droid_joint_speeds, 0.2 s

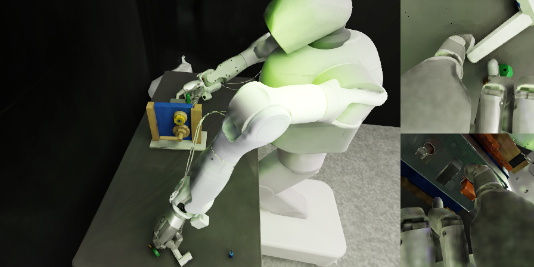R joints 37 -50 34 82 -70 -4 24, 478 -133 128, 12 92 -37, -99 14 2, 51, tips -56 -59 201, -53 -120 200, -29 -73 101, -9 -76 96, 11 -84 87. L joints 112 -24 -94 76 -25 -18 -22, 477 452 20, -14 25 -96, 77 64 5, 35, tips -46 75 196, -46 119 196, -23 80 98, -2 81 92, 15 86 84. Camera 364 727 826, 4 -70 -72, -100 -5 0

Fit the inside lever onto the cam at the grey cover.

[0.00, 0.00, 0.00, 0.00, 0.00, 0.00, 0.00, 0.42, 0.000, 0.000, 0.000, 0.000, 0.000, 0.000, 0.000, 0.000, 0.000, 0.000, 0.000, 0.000, 0.000, 0.000, 0.000, -0.07, -0.01, 0.01, -0.04, 0.00, -0.02, 0.01, 0.70, 0.003, 0.005, -0.002, 0.002, -0.006, -0.002, 0.000, 0.000, 0.000, 0.000, 0.000, 0.000, 0.000, 0.000, 0.000]
